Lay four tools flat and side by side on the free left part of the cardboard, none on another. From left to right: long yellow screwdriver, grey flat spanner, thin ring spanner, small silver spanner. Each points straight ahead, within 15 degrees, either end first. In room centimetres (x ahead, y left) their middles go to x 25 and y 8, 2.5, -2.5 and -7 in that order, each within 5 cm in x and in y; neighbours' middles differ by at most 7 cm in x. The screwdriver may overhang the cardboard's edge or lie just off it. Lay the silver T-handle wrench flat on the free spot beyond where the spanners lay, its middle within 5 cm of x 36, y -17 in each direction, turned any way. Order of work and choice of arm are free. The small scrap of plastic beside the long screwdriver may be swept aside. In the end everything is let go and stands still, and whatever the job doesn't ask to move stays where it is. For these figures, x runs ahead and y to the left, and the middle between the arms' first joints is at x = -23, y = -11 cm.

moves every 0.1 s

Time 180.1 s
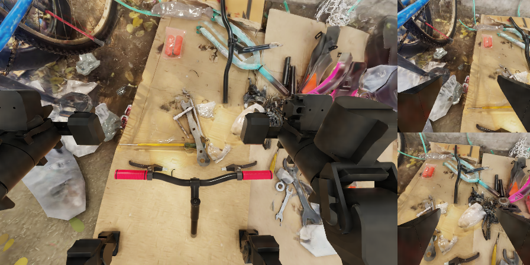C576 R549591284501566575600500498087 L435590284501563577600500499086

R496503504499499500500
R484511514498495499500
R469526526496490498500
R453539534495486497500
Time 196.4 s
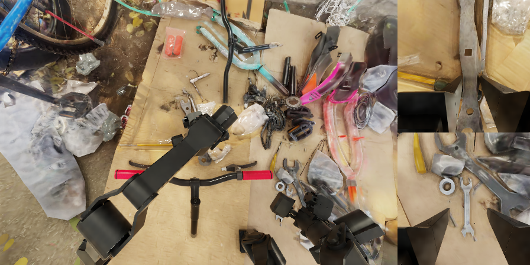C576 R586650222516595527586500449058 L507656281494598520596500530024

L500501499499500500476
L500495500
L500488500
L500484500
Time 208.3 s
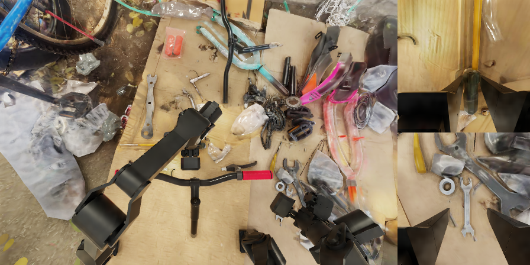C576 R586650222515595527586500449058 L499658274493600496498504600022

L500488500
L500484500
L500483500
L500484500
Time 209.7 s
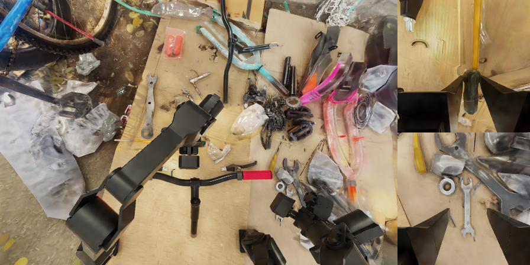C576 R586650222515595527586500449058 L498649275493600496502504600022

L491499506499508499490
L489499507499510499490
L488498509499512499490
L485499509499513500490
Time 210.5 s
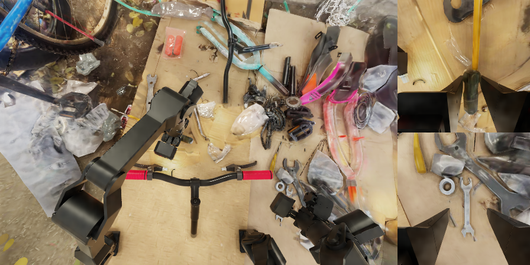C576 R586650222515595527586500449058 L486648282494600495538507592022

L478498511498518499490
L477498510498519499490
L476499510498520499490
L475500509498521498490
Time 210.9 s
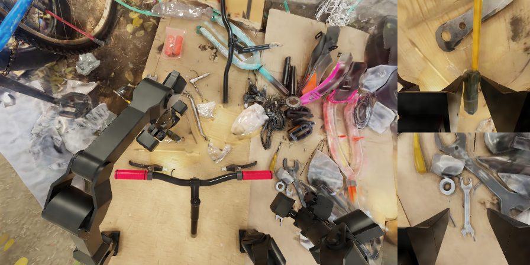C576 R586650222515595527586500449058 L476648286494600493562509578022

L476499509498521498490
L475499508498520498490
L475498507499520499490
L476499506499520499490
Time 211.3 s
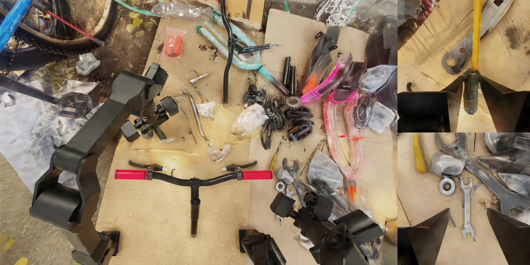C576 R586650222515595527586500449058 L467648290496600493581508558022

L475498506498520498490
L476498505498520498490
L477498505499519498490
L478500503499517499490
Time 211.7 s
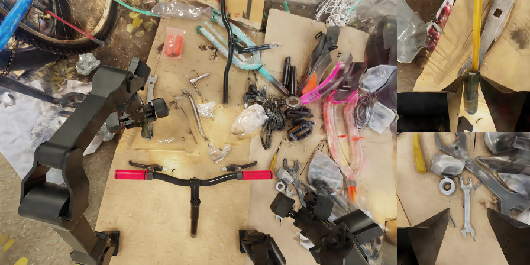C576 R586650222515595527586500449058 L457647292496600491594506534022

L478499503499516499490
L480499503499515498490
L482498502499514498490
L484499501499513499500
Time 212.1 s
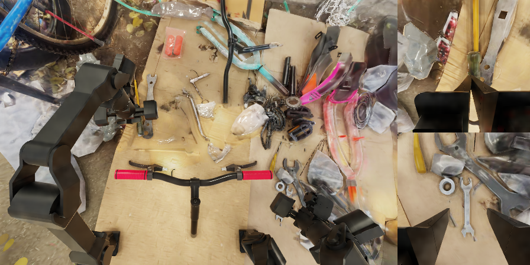C576 R586650222515595527586500449058 L449647293497600491599504514000

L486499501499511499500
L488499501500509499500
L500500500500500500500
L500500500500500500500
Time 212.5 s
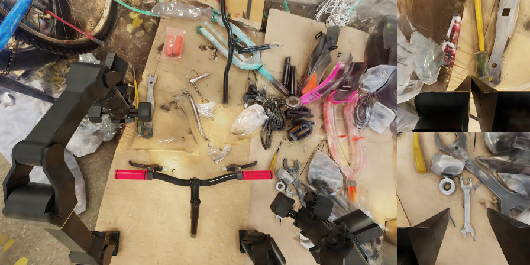C576 R586650222515595527586500449058 L446646293498600491600503506000

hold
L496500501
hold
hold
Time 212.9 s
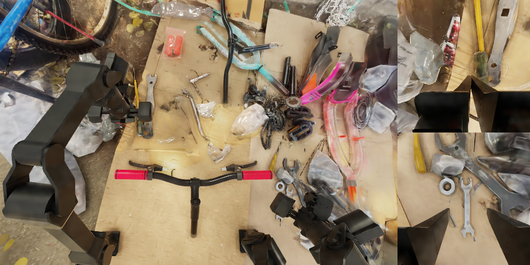C576 R586650222515595527586500449058 L446646294498600491600503505000

hold
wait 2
L503500502502498500540
L504500503503496500540
L504500503504495500536
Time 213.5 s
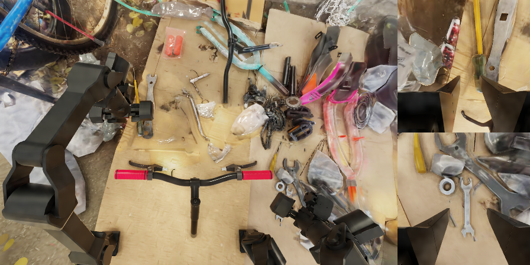C576 R586650222515595527586500449058 L447647294498600493600503508037

L504500504504496500514
L504499504504497499500
L503500503503497500500
L503500502502498500500
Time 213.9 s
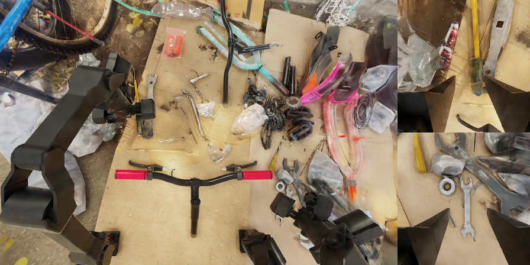C576 R586650222515595527586500449058 L448647296498600498599502513044

L502500502502497500500
L503500502503497499500
L504500502503497500500
L504499503503497500500
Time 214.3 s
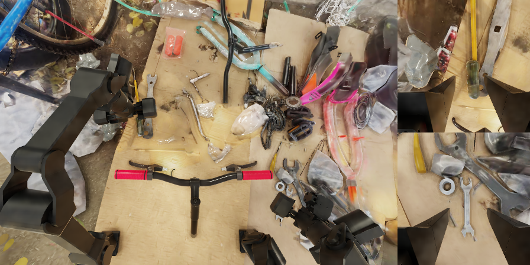C576 R586650222515595527586500449058 L450647297499600502599501517044

L503500503503496500500
L503500502504496500500
L503500502504497500500
L503500502502498500500
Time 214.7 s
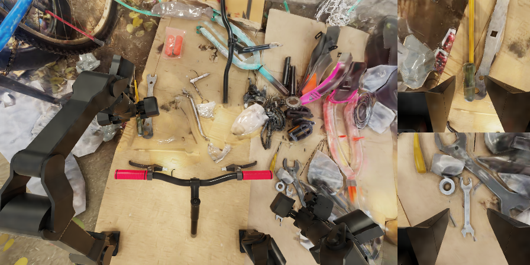C576 R586650222515595527586500449058 L451647298499600506598500521044

hold
hold
hold
hold
L500505500500500500495
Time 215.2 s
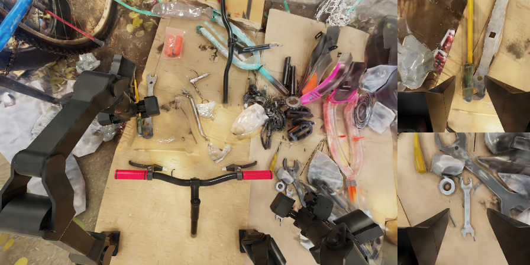C576 R586650222515595527586500449058 L451647298499600507598500522042

L498511500500500500495
L498513501
L498512500
L499509500
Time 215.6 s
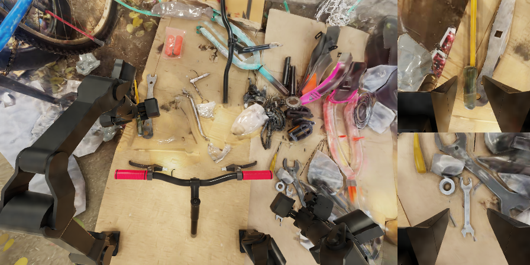C576 R586650222515595527586500449058 L451652298499600507597500522038

L500509500
L501508501
L500509500
L499508500
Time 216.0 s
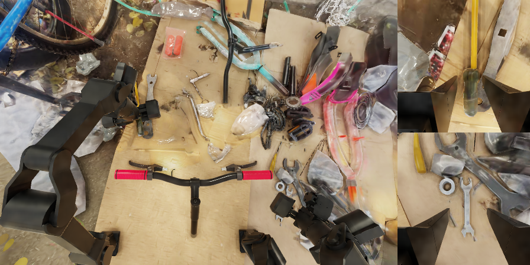C576 R586650222515595527586500449058 L451655298499600507597500522038

L500506500
L501504500
L500502500500500501461
L500501499500500501461
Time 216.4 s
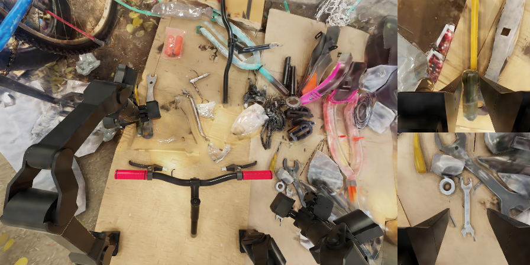C576 R586650222515595527586500449058 L450656298498600507597500522023

L500500500500500500476
L500500500500500499478
L500500500500500500478
L501500500500500500478
L500494500
L500488499
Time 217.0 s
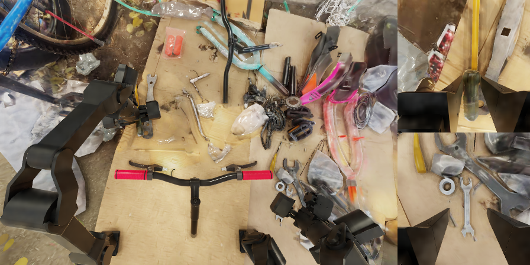C576 R586650222515595527586500449058 L450655298498600506597500522022

L500484500
L500487501
L501494501
hold
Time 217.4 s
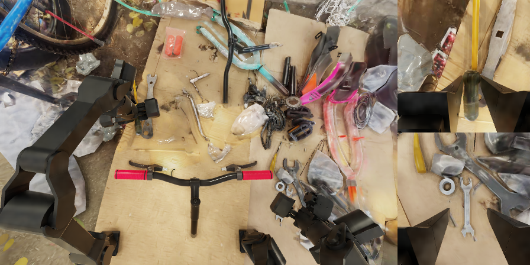C576 R586650222515595527586500449058 L450652298498600507597500522022

hold
hold
L495500497501505501490
L490501494501510501490
L490502494501510501490
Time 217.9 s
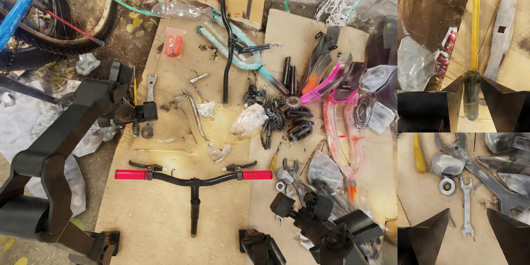C576 R586650222515595527586500449058 L448652297498600508599501514022

L491502494502510501490
L490502493502511501490
L490503494502510501490
L495506497501505500490
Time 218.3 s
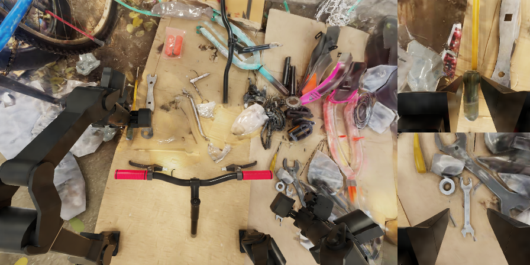C576 R586650222515595527586500449058 L444653295498599510600502501022

L499509500
L501509500
L500505500500500500514
L500501501500500500513
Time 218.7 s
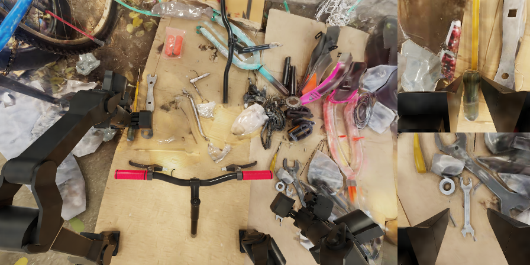C576 R586650222515595527586500449058 L444656294499599511600501500029

L500501500499500500513
hold
hold
hold
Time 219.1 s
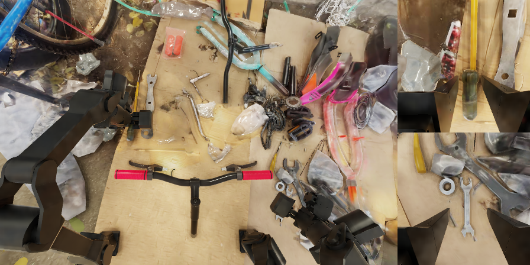C576 R586650222515595527586500449058 L444656295499599510600501500035

hold
L500494500
L500488500
L500488500
L500488500501500500523
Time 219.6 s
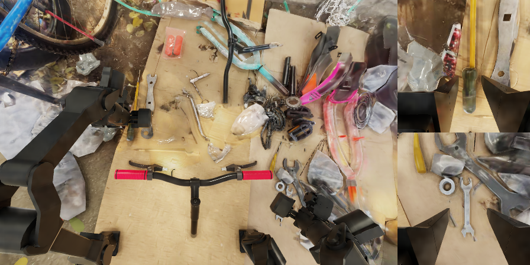C576 R586650222515595527586500449058 L444652295499599510600501500040

L500487499501500500523
L500485499500500500512
L500485500
L500488501
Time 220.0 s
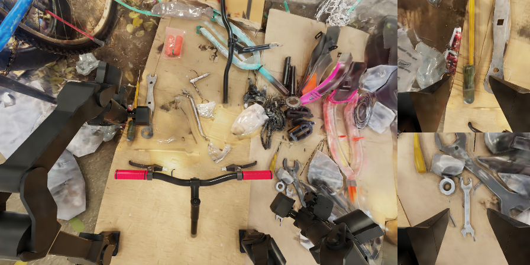C576 R586650222515595527586500449058 L444647295499599510600501500059

L500494501
hold
hold
hold
L499495500502500500500
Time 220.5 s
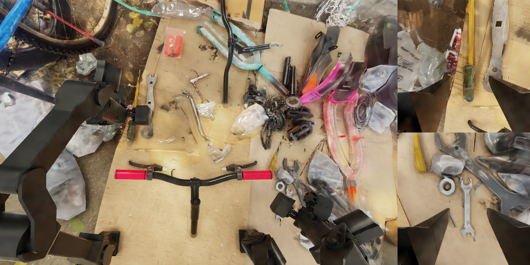C576 R586650222515595527586500449058 L444645295499599510600501500059

L497482501507500500500
L494466502513500499500
L491450502519500499500
L490440498523501499500
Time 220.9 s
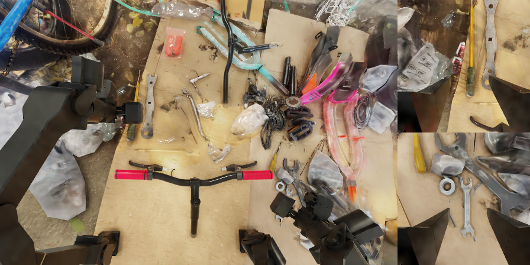C576 R586650222515595527586500449058 L442630295500595530600500501059

L489433493526501499500
L488430487527501500500
L488433482527500501500
L490439479525500501500
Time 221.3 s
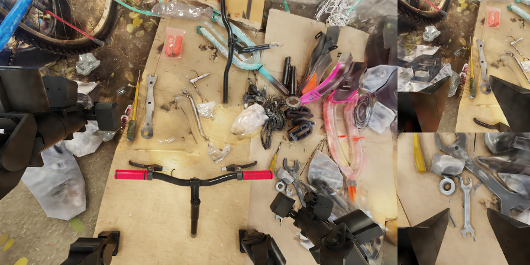C576 R586650222515595527586500449058 L437603290501578563600499499059

L492451479521500502500
L494463482516501502500
L496479488510500501500
L499491494504500500500
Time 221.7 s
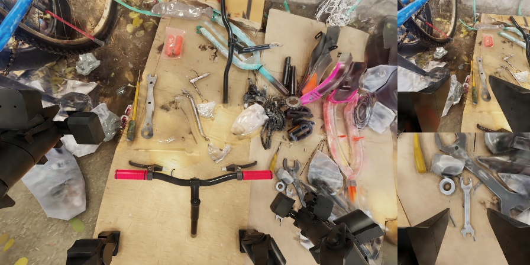C576 R586650222515595527586500449058 L435590285500564577600501499059

hold
hold
hold
hold
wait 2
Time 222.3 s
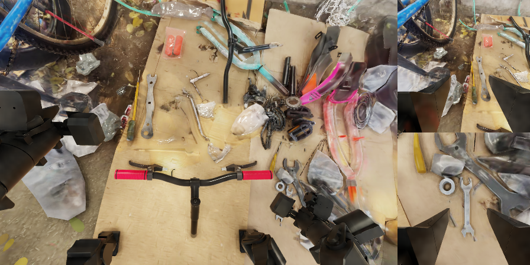C576 R586650222515595527586500449058 L435590284501564577600501499059

R500506500500500500465
R499512500500500500465
R498516500500500500480
R498515499
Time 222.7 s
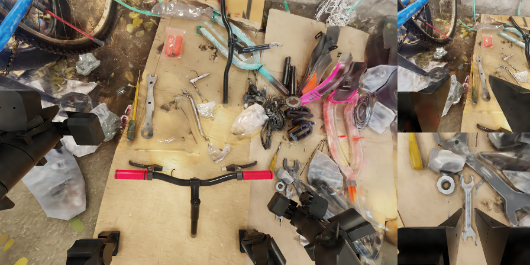C576 R586655222516595527586500449022 L435590284501564577600501499059

R499515500500500500505
R499515500
R500513500
R500506500500501500478
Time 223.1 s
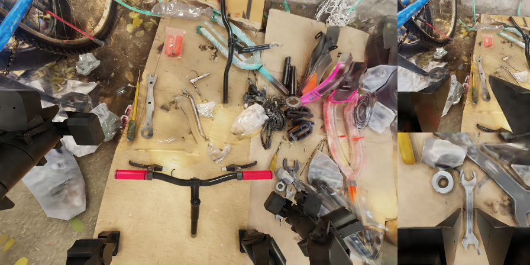C576 R586660222516595527586500449016 L435590284501564577600501499059

R500502500500501500478
R499500500500500500491
R500500500500500500492
R501500499500500500492
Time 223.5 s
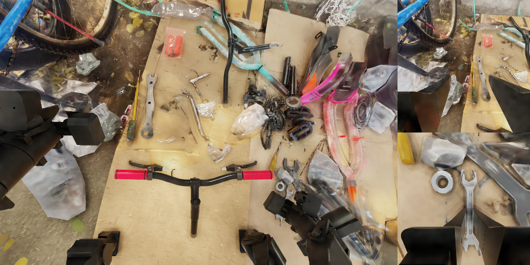C576 R585660222516595527586500448009 L435590284501564577600501499059

R499501499500500501492
R500494500
R500488500
R501484500
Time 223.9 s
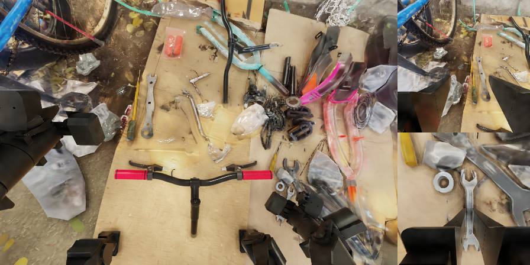C576 R585657222515595526586501448009 L435590284501564577600501499059

R500485500
R500485500
R501484500
R501484500
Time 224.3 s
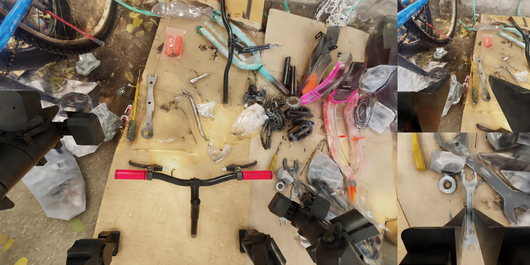C576 R585651222515595526586501448009 L435590284501564577600501499059

R500487500
R500494500
R501498501
hold
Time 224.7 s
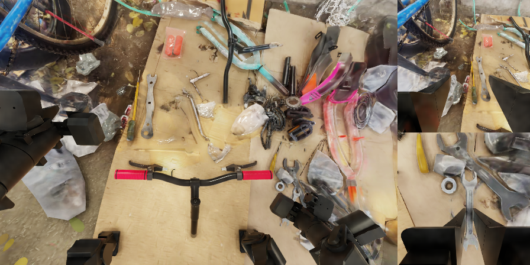C576 R585649222515595527586500448009 L435590284501564577600501499059

hold
hold
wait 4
R501498502
R502495506499499500492
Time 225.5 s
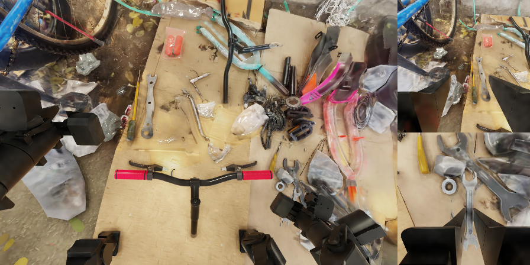C576 R586649222515595527586500449009 L435590284501564577600501499059

R505490513499497500492
R506486521499496501492
R506483530499496501492
R504480538499495501492
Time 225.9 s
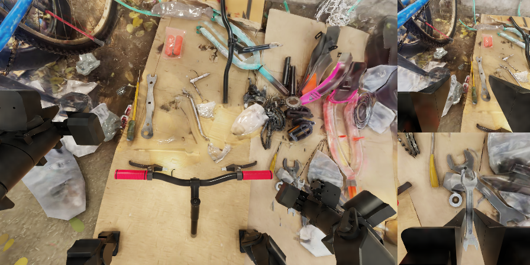C576 R588643232513596526589501454009 L435590284501564577600501499059

R502480546498494501492
R497480555498493501492
R490481563498492501492
R481483569498492500492
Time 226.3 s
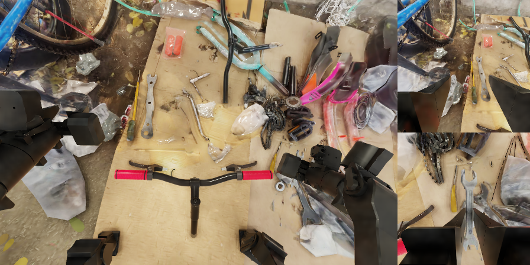C576 R586635255509597525593501463009 L435590284501564577600501499059

R470487574499492500492
R458491577499492500492
R445496575499491500492
R433500571499491499492
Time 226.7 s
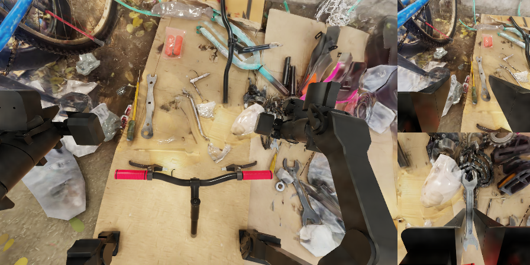C576 R567633286506597524597500475009 L435590284501564577600501499059

R422506564500491499492
R412510555500491499492
R407514543500492499492
R404517531501492499492
